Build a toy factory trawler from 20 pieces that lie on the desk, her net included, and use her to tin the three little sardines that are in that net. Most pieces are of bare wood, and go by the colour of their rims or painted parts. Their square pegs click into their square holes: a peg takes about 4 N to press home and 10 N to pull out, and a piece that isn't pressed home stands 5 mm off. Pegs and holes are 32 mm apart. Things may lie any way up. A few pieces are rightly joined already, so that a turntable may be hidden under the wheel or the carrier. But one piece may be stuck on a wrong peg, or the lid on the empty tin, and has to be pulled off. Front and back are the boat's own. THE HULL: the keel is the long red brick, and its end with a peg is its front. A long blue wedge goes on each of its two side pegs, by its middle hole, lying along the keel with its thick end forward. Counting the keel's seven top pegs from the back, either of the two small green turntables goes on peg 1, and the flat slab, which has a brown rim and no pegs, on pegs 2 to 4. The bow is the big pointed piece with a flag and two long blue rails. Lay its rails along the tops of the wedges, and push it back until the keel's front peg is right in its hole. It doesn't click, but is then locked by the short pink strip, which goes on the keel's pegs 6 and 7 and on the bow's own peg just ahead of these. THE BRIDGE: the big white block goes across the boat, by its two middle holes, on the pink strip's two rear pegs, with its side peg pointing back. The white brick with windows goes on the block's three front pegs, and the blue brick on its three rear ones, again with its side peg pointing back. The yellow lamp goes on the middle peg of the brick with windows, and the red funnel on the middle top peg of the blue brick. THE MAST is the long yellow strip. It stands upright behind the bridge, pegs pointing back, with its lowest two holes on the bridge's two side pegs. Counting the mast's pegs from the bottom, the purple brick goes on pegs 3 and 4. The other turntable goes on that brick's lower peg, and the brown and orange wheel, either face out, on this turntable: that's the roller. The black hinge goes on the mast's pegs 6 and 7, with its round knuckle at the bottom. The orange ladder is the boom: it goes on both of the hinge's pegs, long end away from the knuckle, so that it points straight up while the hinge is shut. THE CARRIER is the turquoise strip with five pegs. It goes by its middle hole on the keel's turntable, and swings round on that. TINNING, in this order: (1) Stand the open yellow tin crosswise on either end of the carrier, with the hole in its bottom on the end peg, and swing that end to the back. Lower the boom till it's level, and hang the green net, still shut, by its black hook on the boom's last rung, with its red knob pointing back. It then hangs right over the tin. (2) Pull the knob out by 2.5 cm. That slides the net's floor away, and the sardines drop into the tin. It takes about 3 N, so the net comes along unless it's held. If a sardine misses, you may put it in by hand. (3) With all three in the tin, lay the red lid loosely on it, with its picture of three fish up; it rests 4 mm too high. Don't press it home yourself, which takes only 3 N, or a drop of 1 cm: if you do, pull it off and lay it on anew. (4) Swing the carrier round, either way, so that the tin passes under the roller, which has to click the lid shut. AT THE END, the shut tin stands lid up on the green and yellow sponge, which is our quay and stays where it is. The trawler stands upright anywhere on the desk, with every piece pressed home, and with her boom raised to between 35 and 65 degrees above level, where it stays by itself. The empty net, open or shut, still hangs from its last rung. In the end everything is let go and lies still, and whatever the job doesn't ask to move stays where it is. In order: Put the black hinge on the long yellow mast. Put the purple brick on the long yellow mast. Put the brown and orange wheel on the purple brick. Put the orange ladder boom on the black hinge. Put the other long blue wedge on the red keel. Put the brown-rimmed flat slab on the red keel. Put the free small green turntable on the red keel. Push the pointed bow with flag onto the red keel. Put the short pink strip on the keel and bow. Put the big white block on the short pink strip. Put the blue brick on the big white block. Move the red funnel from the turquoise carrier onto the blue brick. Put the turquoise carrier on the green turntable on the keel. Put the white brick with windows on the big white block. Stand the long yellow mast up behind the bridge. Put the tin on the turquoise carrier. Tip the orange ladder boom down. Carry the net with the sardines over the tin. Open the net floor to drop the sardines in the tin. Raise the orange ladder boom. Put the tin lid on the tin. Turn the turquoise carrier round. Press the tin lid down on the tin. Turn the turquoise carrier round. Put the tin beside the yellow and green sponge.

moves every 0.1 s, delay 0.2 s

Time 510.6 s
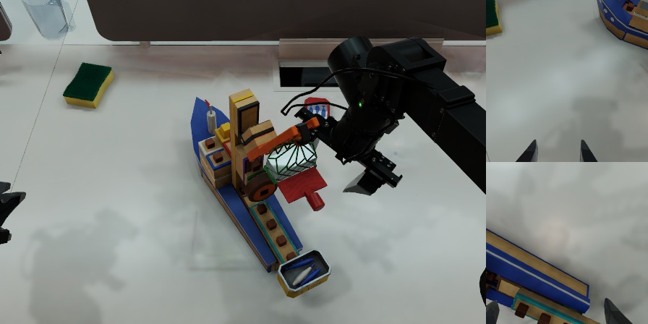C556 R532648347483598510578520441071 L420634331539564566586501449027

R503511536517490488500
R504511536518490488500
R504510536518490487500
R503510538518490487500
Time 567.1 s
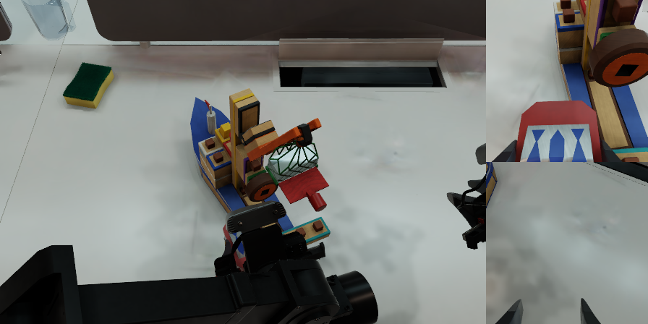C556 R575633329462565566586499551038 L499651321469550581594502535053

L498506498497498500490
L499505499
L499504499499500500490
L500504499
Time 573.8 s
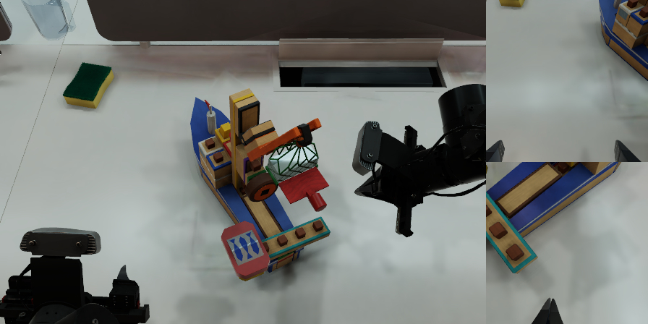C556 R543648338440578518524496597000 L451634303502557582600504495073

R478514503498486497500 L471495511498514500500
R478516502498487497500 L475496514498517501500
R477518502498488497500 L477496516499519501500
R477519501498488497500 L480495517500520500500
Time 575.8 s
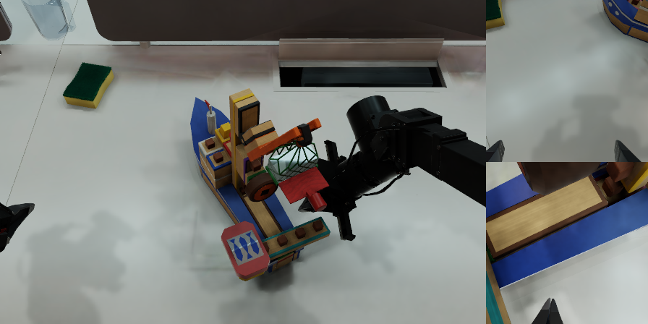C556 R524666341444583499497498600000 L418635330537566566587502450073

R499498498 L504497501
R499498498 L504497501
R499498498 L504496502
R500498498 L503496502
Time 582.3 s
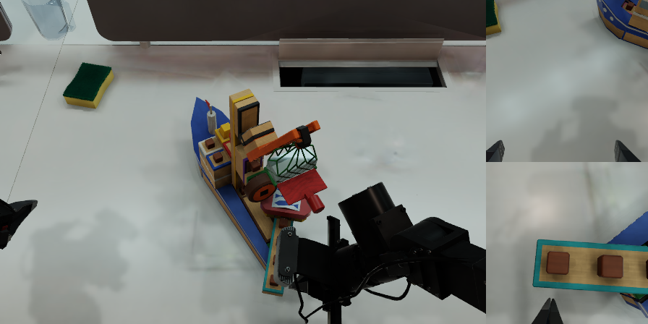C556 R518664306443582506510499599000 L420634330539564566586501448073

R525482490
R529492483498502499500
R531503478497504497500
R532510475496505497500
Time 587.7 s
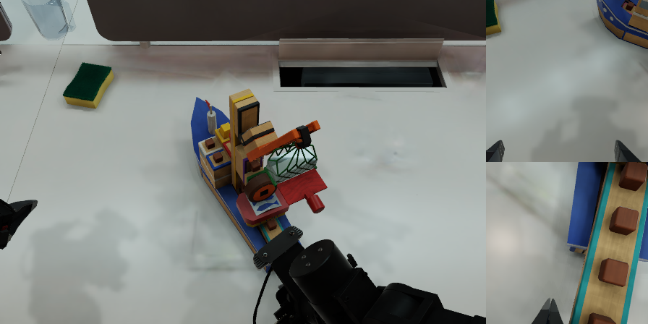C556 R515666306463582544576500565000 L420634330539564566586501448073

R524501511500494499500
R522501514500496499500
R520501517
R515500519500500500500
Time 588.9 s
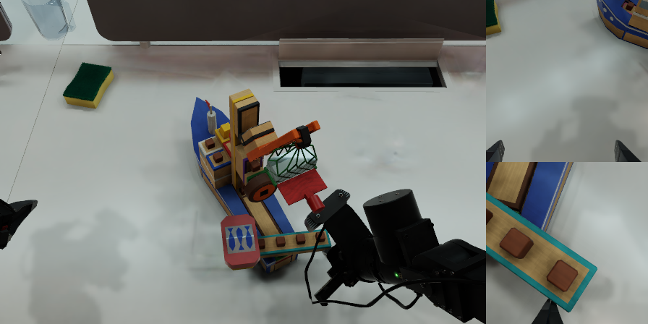C556 R532666321462582542574499568000 L420634330539564566586501448073

R500497501501502501500
R500496500501504501500
R500496498501505501500
R501497496500506500500
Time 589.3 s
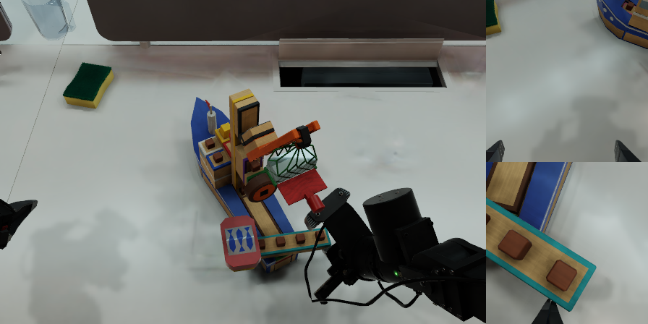C556 R532666321462582543574499567000 L420634330539564566586501448073

R501498496500506500500
R501498497499505500500
R502500497499504501500
hold
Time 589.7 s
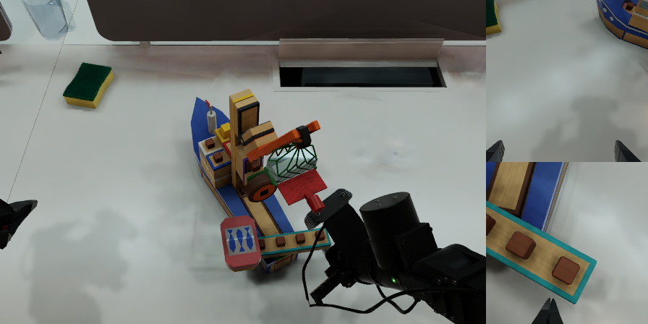C556 R532665320465582546578499562000 L420634330539564566586501448073

hold
hold
hold
hold
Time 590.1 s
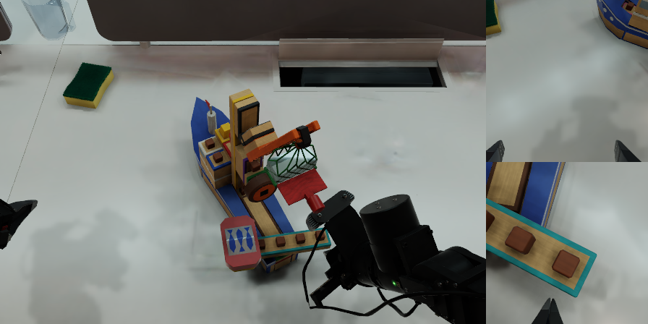C556 R532665319465582546579500561000 L420634330539564566586501448073

hold
R503494497 L505502499501502499500
R505488494 L510504498501504498500
R511480489 L518508496502508496516
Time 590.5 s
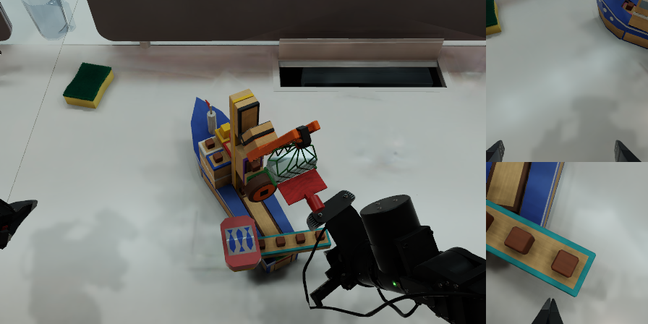C556 R532664319465581546579500561000 L420634330539564566585501448073

R516474486 L524510495503511495516
R512480489 L518508496503509496509
R517483494501500500540 L518507497504509496500
R524482499502500501540 L522509496505511495500
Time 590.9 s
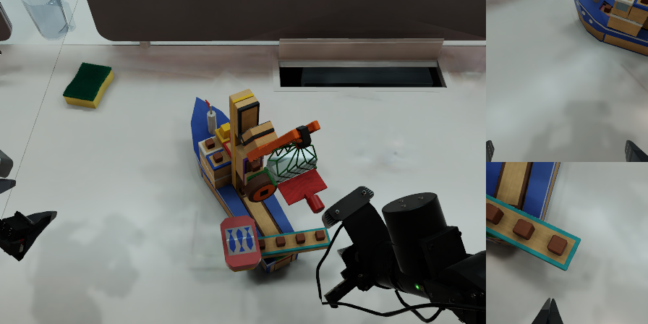C556 R536656316465580548580499559000 L426637329548561563580498441087

R528476503504501502529 L526511494505513494500
R528478506503500503510 L527511495505513495500
R528481508503500503500 L527511495505512495500
R529482509504500503500 L527511495504512494500
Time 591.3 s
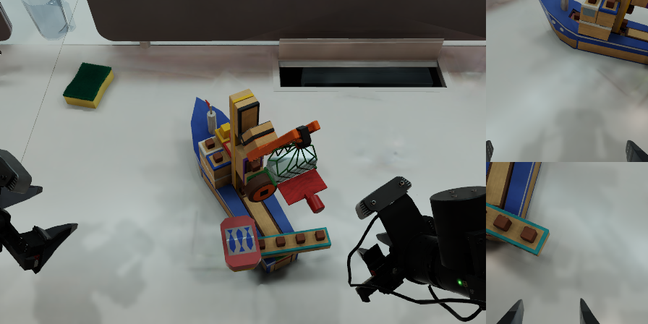C556 R546649317465578553583499556038 L434640327560554559571496430088

R528482510505499503500 L527511495504512494500
R528482513505499503500 L527511494504513494500
R527483514505499504500 L527511494505513494500
R527484514505499504500 L531512494505513493500
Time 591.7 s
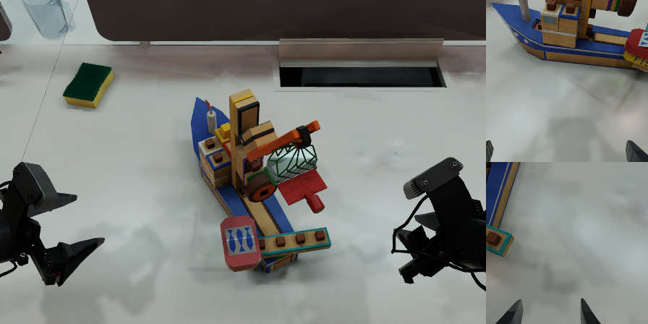C556 R560641322465572559585498553038 L446645325573546550558496418088

R527484514505499504500 L535513494506514492500
R519488510504498504500 L527509495505511494500
R512491507503498503500 L527508496505511494500
R509492505502498503500 L532511495505513494500
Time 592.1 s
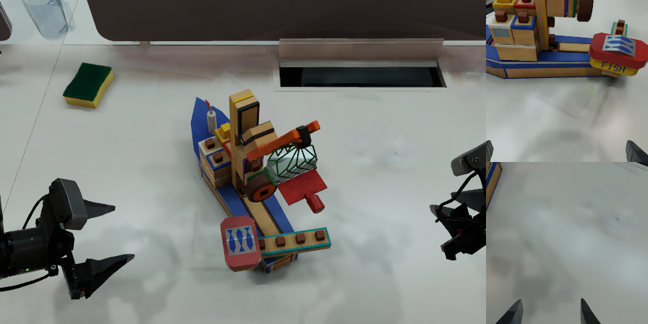C556 R572636328464567565586498550038 L457650322584537539543497410088

R508493505502499502500 L530511495504512494500
R503496502 L530509496504511494500
R499498501 L531509496504510494500
R498498500 L530510496504509494500
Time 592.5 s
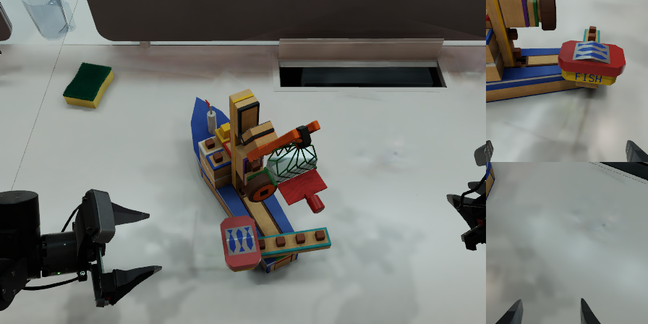C556 R575634329463565566587499550038 L467654320591531528530498405088

R498498500 L517504498503505496500
R497498500 L514502500503503497500
R497498500 L515503500502503498500
R498498500 L516505501501503499500
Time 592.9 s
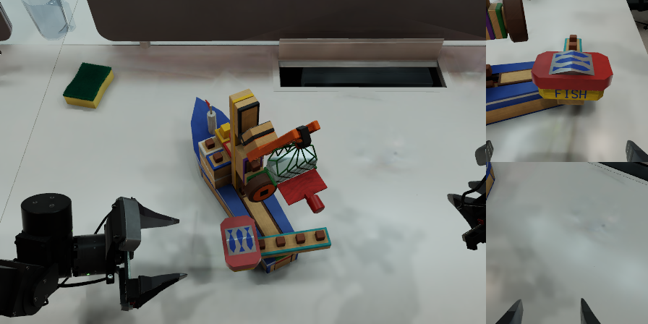C556 R575634329463565566586499550038 L477657319595524520520500402088

R498498500 L512504503501501499500
R498499500 L509504503501500500500
R498499500 L507503503
R498499500 L507503503
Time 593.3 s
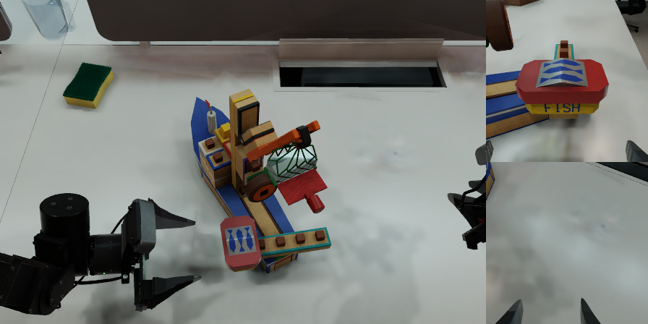C556 R575634329463565566586498550038 L483658319596522515515501401088

R498499500 L507504503
R497499499 L506503503
R497498500 L502502502
R498499500 L499502500500499500500
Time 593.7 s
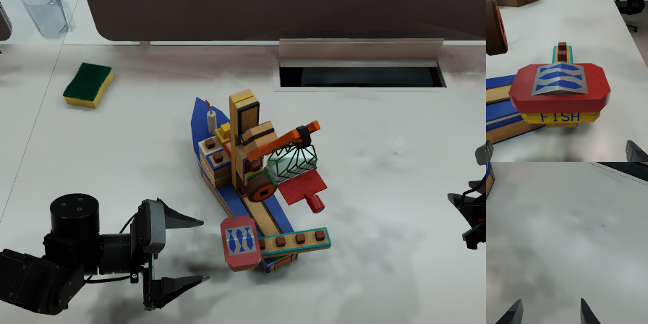C556 R575634329462565566586499550038 L485659319596522515515502401088

L498503500
L498503500
L498502500
L499502499
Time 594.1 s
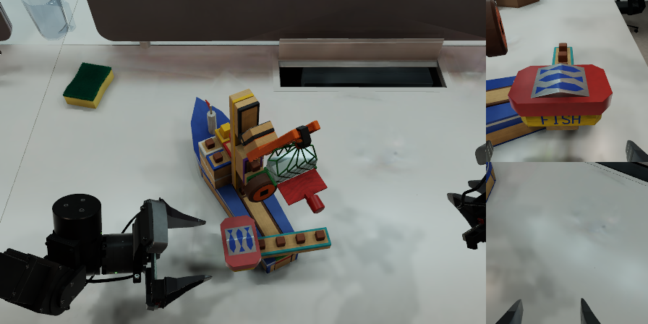C556 R575633330462565566586499551038 L486659320596521515515502401088

L499502499
L499502499
L499502499
L499502499
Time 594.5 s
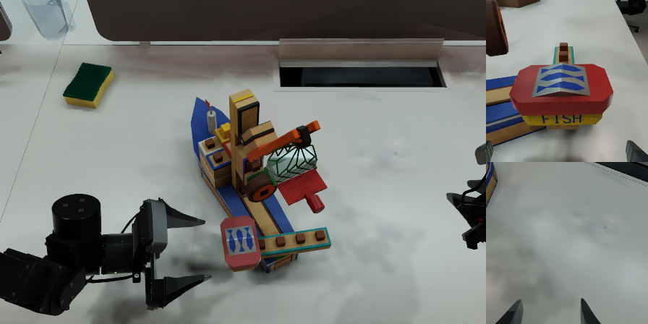C556 R575633329461565566586499551038 L486659320596521515515502401088

L499502499
L499502500
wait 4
L505502501
L510503502
L517504503
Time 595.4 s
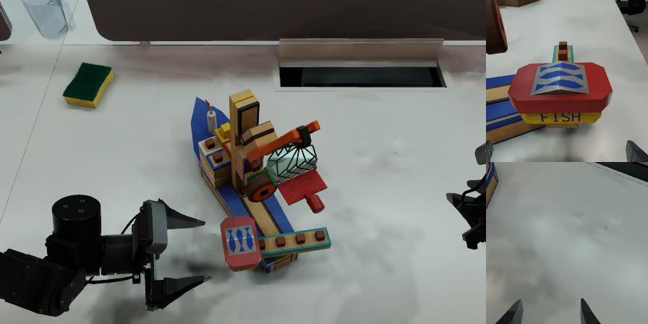C556 R575633329461565566586499551038 L486660319596522515515502401088

L518503505
L515503504
L511502505
L510501504
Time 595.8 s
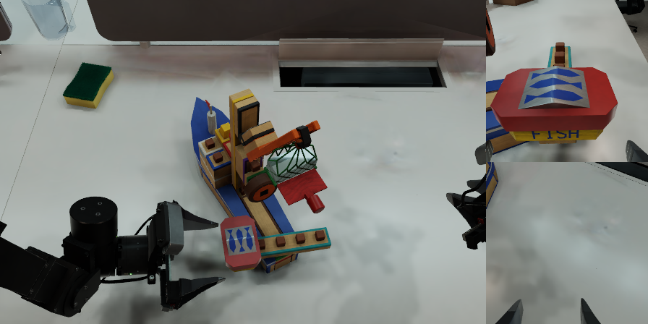C556 R575633329461565566586499551038 L492661320596522515515501401088

L509500504
L509501504
L506501504
L505501503
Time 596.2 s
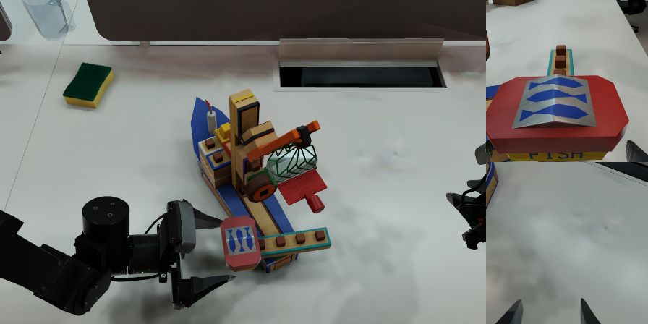C556 R575633329461565566586499551038 L495662321596522515515501401088

L506500503
L504500501
L501500500
hold
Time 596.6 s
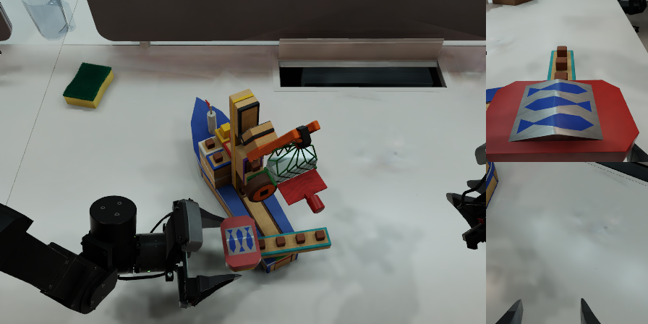C556 R575633329461565566586499551038 L497662321596522515515501401088

hold
hold
hold
hold
hold
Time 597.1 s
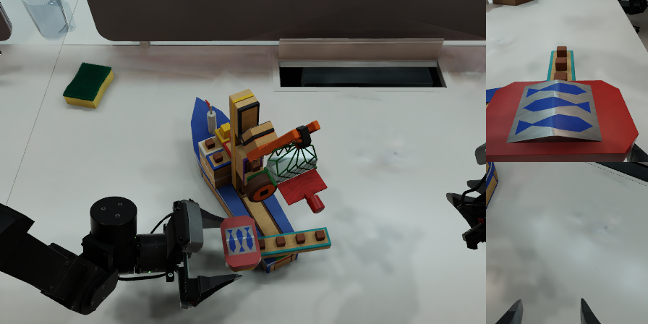C556 R575633329461565566586499551038 L497662321596522516516502401088

hold
L500500500500500500460
L500500500500500500460
L500500500500500500460
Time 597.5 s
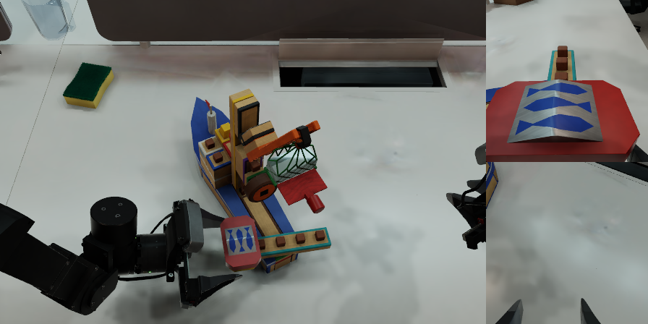C556 R575633329461565566586499551038 L497662321596522516516502401075

L500500500500500500460
L500500500500500500460
L500500500500500500460
hold
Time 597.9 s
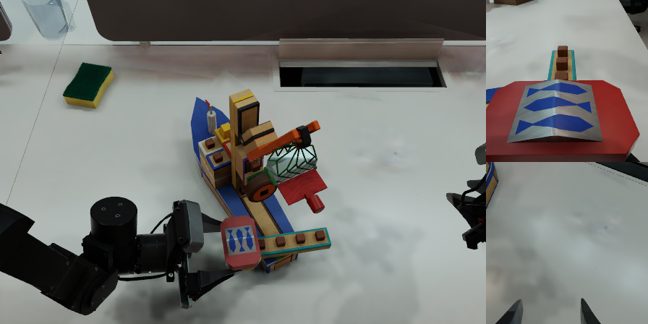C556 R575633329461565566586499551038 L497662321596522516516502401072

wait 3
L500498500
L500497500
L500495500
L500494500
L500493500
L500493500
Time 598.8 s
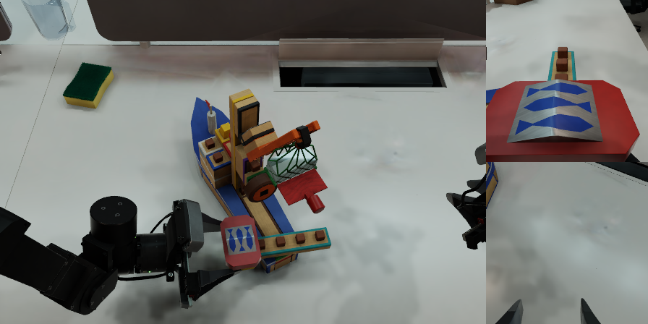C556 R575633329461565566586499551038 L497662321596522516516502401072

L500492500
L500491501
L500492501
L500493501
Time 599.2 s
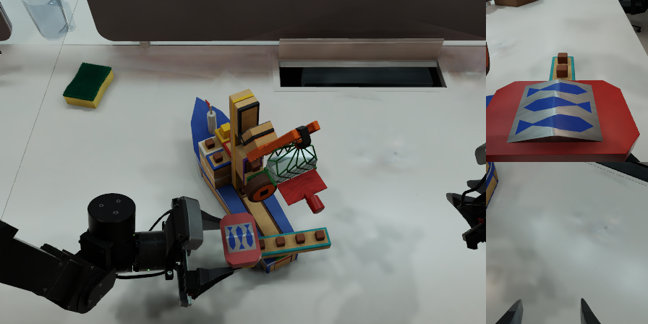C556 R575633329461565566586499551038 L497659321596522516516502401071

L500495500
L500496501
L500498501
L500498501
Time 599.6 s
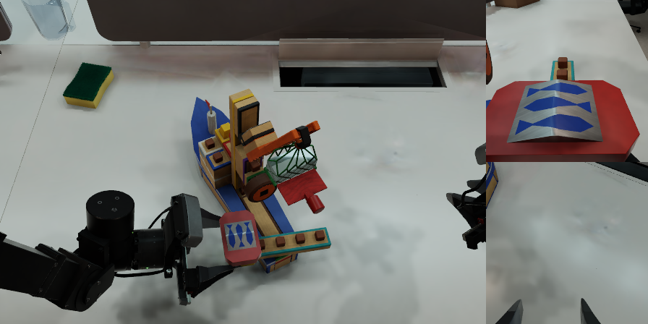C556 R575633329461565566586499551038 L497658321596522516516501401071

L500498501
L500498501
L500498501
L500498501
L500498501
L500498501
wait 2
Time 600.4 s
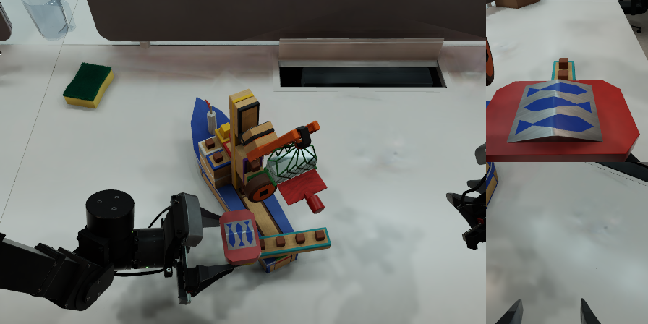C556 R575633329461565566586499551038 L497658321596522516516501401071

L495495500
L489491502500499500490
L480490510500496500490
L474493517499493500490
L479496515499494500490
L481496517500494500490
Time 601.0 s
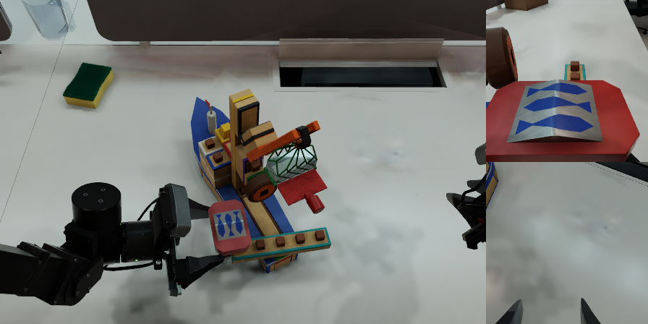C556 R575633329461565566586499551038 L491654325595522521521502402071

L479496521500494500490
L474495527500492500490
L484496516500495500490
L485498516500495499490
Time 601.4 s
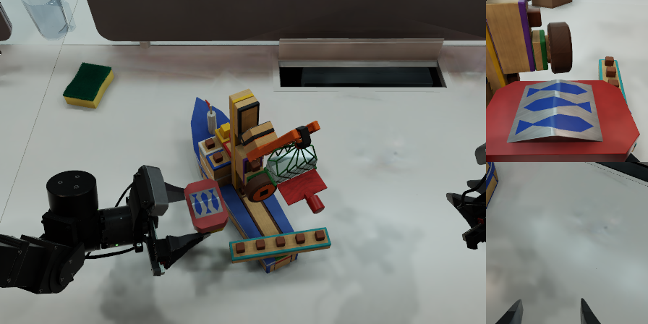C556 R575633329461565566586499551038 L481653335592523533533501406071

L481498522500493499490
L475497530500491500490
L484497520500494500490
L485499519499494500490
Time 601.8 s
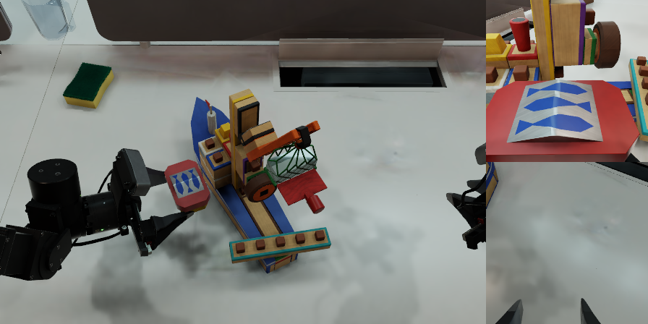C556 R575633329461565566586499551038 L474651343589522541542502409071

L481501524499492500490
L475500532499489500490
L483501521499492500490
L484501521499493500490
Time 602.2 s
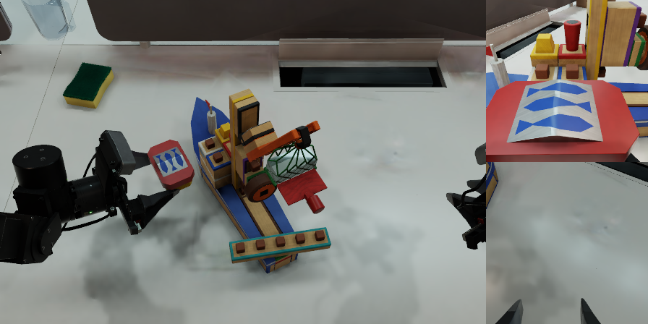C556 R575633329461565566586499551038 L467651352584522549550502414071

L481501525500492500490
L475500532500489500490
L484500521500492500490
L484500522500493499490
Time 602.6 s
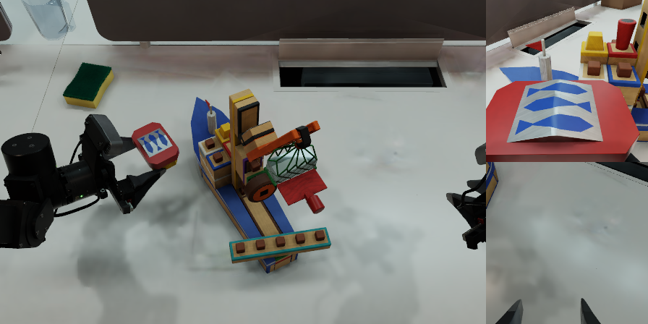C556 R575633329461565566586499551038 L460651361578523558559501419071

L481500527500492499490
L474500533500489500490
L483499522501492500490
L484501521500492500490
